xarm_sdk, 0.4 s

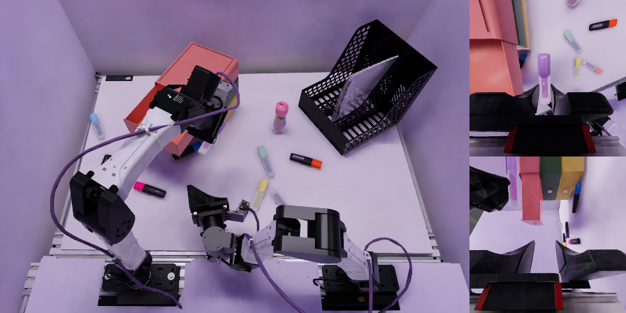R 204 153 137, 98 21 0, 0 1 -100, 46. L 333 106 223, 45 -25 -86, -47 -88 1, 25. Camera -171 25 972, 50 2 -86, 1 -100 -1
right.set_servo_cartesian([204.3, 153.4, 136.6, -90.0, 0.5, -77.9])
right.set_gripper_position(479)
left.set_servo_cartesian([333.1, 106.0, 222.9, 179.1, -30.9, -27.7])
left.set_gripper_position(253)

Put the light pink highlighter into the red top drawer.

right.set_servo_cartesian([204.4, 153.4, 136.4, -90.0, 0.4, -77.9])
right.set_gripper_position(473)
left.set_servo_cartesian([383.5, 177.5, 283.6, 180.2, -32.8, -31.7])
left.set_gripper_position(0)
